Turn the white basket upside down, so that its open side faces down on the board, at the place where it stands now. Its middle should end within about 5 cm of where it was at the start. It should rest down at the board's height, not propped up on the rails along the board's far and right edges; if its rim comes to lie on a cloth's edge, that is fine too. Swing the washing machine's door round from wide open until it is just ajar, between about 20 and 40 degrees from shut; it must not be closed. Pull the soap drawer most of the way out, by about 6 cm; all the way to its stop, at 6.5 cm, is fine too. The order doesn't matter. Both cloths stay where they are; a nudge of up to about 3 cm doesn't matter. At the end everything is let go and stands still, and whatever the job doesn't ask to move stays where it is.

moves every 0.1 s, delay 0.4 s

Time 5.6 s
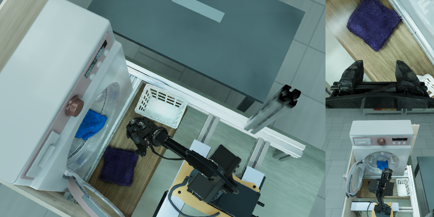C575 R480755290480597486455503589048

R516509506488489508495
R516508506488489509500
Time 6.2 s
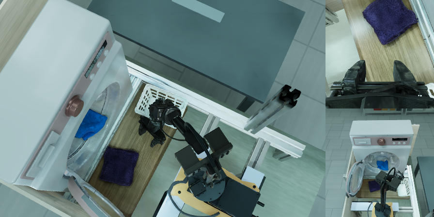C575 R490760294473588461429509570042

R519506510490487508500
R522506510490485507500
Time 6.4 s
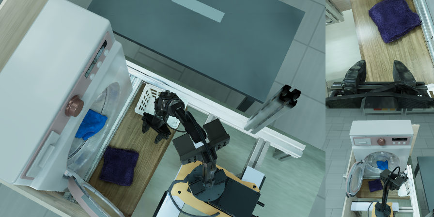C575 R492761296471583453422508563041

R522506510490485508500
R523506511490485508500
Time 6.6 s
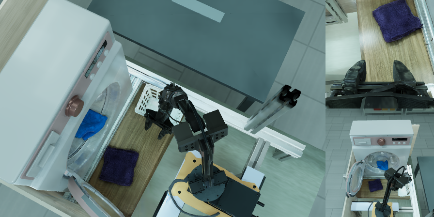C575 R494761299467577445417505556041

R524506512490485508500
R525505512490485508500
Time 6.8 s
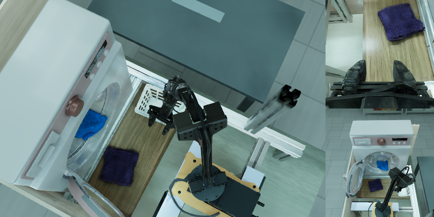C575 R497762302468572438412502548041

R523504512491486508500
R520503510492488506500
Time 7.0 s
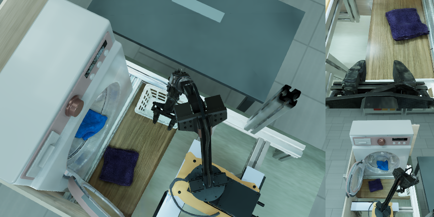C575 R501762305470566431408498539041

R518503508493490504500
R512503503495493502500
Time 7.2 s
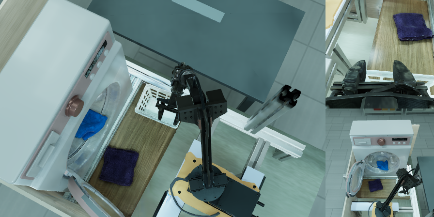C575 R505763308473560425404494529041

R511503501496494502500
R511502501495494502500
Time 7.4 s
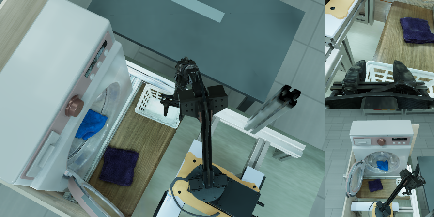C575 R508763311477555420403489521041

R511502502496495502500
R511502501496495502500
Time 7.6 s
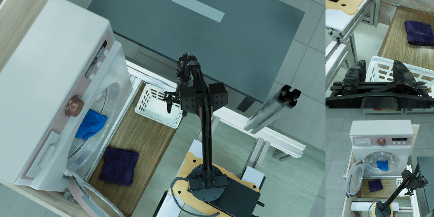C575 R511764313479552417402487516041

R510501500496494501500
R511502501496494501500
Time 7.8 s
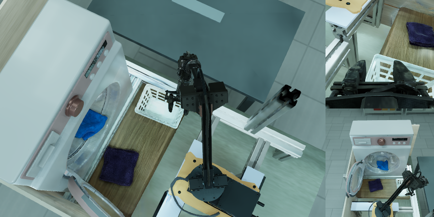C575 R512764314481551416402485514041

R509501500496495501500
R507502498497497500500
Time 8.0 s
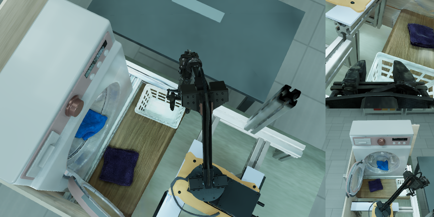C575 R513764315482549415402483512041

R505502497497497500500
R505501496497497499500
